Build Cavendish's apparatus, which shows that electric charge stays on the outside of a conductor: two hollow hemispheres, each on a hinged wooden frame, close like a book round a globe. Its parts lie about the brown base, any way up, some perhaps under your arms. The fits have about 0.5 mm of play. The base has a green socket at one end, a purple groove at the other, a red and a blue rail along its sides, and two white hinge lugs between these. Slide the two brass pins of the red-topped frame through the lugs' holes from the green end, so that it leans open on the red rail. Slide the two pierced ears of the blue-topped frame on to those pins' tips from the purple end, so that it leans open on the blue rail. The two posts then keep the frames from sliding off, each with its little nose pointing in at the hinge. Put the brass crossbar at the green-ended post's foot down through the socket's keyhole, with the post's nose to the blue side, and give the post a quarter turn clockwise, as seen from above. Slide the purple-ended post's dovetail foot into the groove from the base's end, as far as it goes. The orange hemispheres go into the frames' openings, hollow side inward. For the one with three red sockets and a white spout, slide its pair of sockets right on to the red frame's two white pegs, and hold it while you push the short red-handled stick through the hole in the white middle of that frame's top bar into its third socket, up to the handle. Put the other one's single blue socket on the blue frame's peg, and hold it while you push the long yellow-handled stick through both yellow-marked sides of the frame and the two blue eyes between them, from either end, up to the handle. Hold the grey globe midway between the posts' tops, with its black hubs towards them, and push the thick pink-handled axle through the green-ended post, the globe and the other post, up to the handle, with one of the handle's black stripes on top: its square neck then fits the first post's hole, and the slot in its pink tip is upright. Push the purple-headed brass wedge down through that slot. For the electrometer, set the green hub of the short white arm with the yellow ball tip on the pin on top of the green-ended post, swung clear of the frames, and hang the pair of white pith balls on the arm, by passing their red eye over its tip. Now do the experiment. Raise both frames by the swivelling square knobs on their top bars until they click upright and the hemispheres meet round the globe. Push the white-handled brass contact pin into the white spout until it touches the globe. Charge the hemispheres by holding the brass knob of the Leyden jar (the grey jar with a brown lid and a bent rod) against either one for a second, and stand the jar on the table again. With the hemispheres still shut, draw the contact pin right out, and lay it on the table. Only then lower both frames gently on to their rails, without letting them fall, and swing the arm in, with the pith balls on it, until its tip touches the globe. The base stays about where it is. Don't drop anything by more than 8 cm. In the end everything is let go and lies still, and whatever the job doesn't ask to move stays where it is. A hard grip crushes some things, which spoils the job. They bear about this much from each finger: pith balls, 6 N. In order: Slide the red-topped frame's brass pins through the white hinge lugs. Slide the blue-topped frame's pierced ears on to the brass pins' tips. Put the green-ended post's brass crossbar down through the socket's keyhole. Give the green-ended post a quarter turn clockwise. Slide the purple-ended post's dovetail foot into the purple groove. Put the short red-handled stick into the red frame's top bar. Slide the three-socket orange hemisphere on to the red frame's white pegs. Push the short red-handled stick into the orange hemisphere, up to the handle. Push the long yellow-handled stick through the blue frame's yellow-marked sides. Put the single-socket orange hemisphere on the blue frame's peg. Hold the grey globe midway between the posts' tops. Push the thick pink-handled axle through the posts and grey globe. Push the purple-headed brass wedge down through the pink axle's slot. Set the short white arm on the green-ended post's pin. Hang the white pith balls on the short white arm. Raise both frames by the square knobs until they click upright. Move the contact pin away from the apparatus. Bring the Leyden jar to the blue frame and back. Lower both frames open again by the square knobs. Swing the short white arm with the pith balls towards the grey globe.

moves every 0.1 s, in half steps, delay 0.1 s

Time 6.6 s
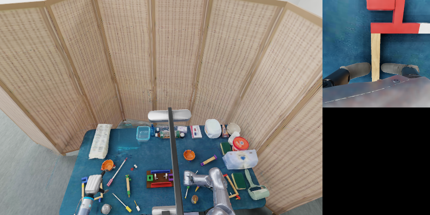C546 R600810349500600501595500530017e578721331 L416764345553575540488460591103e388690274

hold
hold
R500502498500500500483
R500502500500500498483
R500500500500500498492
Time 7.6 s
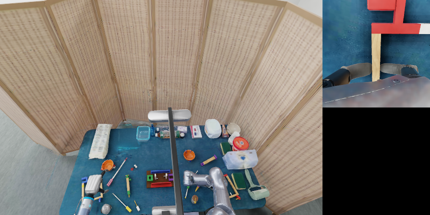C546 R600806348500600500595500530012e579719331 L416764345553575540488460591103e388690274

R502440504
R500464502
R500486502
hold
hold
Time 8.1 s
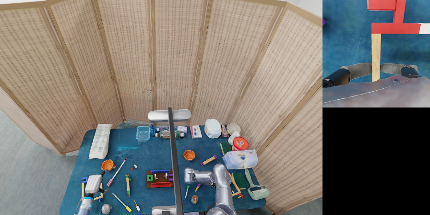C546 R600799348500600500595500530012e582713333 L416764345553575540488460591103e388690274

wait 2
R496468536514494501492
R492438570526488501492
R493422590530486502492
R494424586530486504492
R492422586532484504492
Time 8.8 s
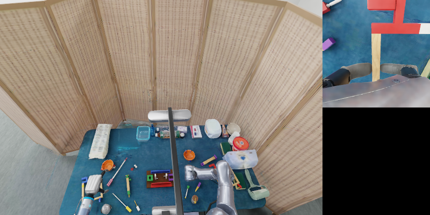C546 R599786363497598520593495537012e585705335 L416764345553575540488460591103e388690274

R490422584530484502492e503438512
R484422583530484502492e497438512
R480424581530482504492
R470424577532480504492
R464422574532478504492
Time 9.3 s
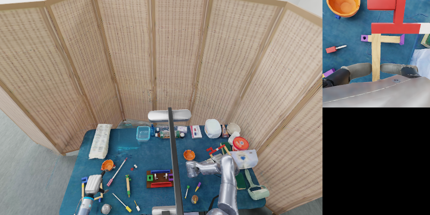C546 R593764386488587547586485549012e587691337 L416764345553575540488460591103e388690274

R454424572530476506492
R450424570530474508492
R447424567530474508492
R447424567530474506492
R447424567530474506492
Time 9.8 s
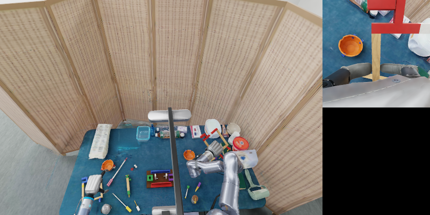C546 R580745403471571564575475562012e588683336 L416764345553575540488460591103e388690274

R447426565530474506492
R449426563530474506492
R447426563530474506492
R445426557528474505492
R439430549526472503492
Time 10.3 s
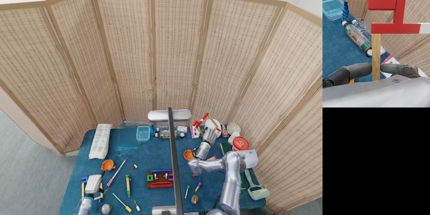C546 R568728417454553571563463568012e589678335 L416764345553575540488460591103e388690274

R434434535526470503492
R431436525524468503492
R427442510520466501492
R426446500518466501492
R420450490518466501492
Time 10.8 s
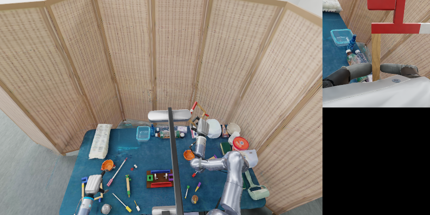C546 R549712422433537564544450575012e590675334 L416764345553575540488460591103e388690274

R419450486518466501492
R419452484516464499492
R421454484516464499492
R429460484516468499492
R441470485512474499492
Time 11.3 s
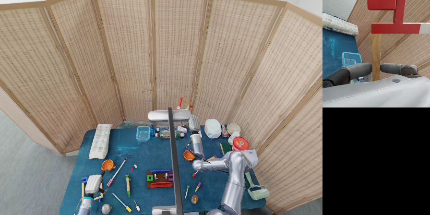C546 R528699418415528545521439577012e591673332 L416764345553575540488460591103e388690274

R455476488508480498492
R472486493506488498492
R476490491506488496492
R477494489504488496492
R479494489504488496492
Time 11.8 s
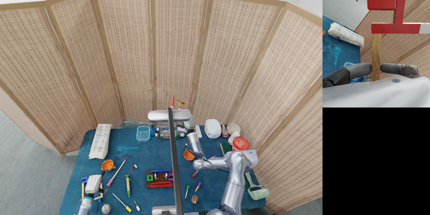C546 R520695415410527535510435575012e591672332 L416764345553575540488460591103e388690274

R484494491504492498492
R486496493502494498492
R488498495502494500492
R488496493502494498492
R488498493502494498492
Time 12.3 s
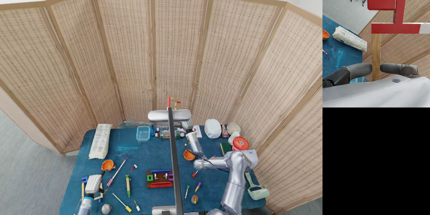C546 R516694413408526530505433574012e591672332 L416764345553575540488460591103e388690274

R488498493502494498492
R492500498
hold
hold
hold
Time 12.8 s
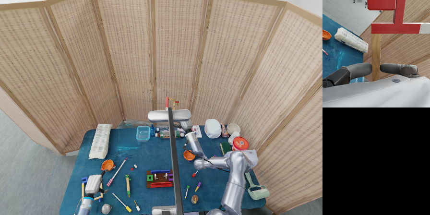C546 R514693412407526526501432573012e591672332 L416764345553575540488460591103e388690274

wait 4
R477496481502486498492
R454494460506472494492
R462494464506476492492
R470502464506480490492
R464504454506476490492
R466506458504478492492
